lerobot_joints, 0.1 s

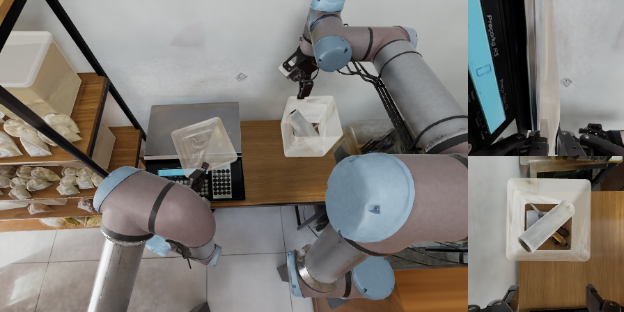R joints 67 -77 88 -101 -91 -91, 587 -412 355, 0 0 -100, -93 37 0, 78. L joints 47 -31 128 -276 -96 91, 498 -18 210, 65 -76 -1, 1 -1 100, 8. Camera 144 19 1018, 40 -17 -90, -39 -92 0
{"right_j1.pos": 67.1, "right_j2.pos": -76.7, "right_j3.pos": 87.8, "right_j4.pos": -100.8, "right_j5.pos": -90.6, "right_j6.pos": -90.9, "right_grip.pos": 89, "left_j1.pos": 47.0, "left_j2.pos": -31.0, "left_j3.pos": 127.8, "left_j4.pos": -276.3, "left_j5.pos": -96.0, "left_j6.pos": 90.7, "left_grip.pos": 9}

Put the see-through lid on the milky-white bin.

{"right_j1.pos": 67.1, "right_j2.pos": -76.7, "right_j3.pos": 87.8, "right_j4.pos": -100.8, "right_j5.pos": -90.6, "right_j6.pos": -90.9, "right_grip.pos": 89, "left_j1.pos": 42.4, "left_j2.pos": -40.0, "left_j3.pos": 128.9, "left_j4.pos": -268.4, "left_j5.pos": -94.4, "left_j6.pos": 90.7, "left_grip.pos": 0}
